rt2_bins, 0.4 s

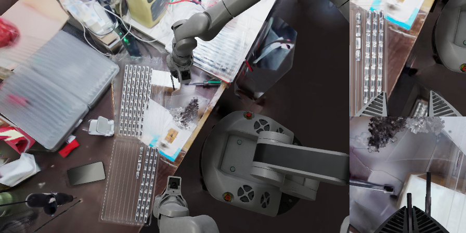R 565 -196 67, 6 -1 -100, 88 48 5, 6. L 449 298 171, 7 -7 -99, -98 -19 -6, 59. Camera 448 220 1153, 7 -21 -97, -96 -29 0

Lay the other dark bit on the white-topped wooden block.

0 128 128 128 129 129 127 222 128 128 128 128 128 128 127
